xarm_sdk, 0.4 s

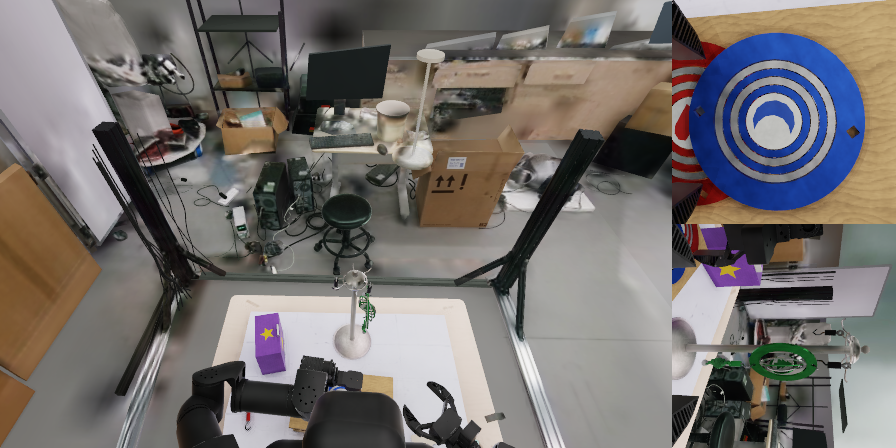R 292 -184 215, 77 64 0, 64 -77 0, 94. L 313 83 74, -1 0 -100, -99 11 1, 94. Camera -75 20 1256, 71 2 -71, 2 -100 -1
right.set_servo_cartesian([292.1, -183.8, 215.4, 79.2, -89.7, 140.6])
right.set_gripper_position(849)
left.set_servo_cartesian([313.2, 82.7, 74.5, 179.7, -0.1, -96.6])
left.set_gripper_position(850)

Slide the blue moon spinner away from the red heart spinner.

right.set_servo_cartesian([292.2, -183.7, 215.5, 90.7, -89.7, 129.1])
right.set_gripper_position(850)
left.set_servo_cartesian([313.2, 91.4, 69.2, 179.7, -0.3, -96.7])
